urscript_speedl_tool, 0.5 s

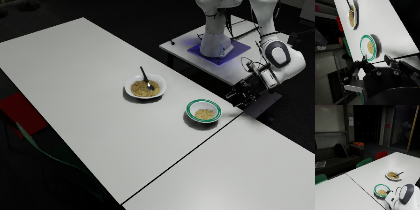R 340 817 997, -80 60 -8, 60 80 6, 66. Camera 909, 0 65 76, 100 0 0

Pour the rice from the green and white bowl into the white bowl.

speedl(in_tool([-0.002, 0.009, 0.086, -0.01, -0.01, 0.00]), a=5)
rq_move(153)
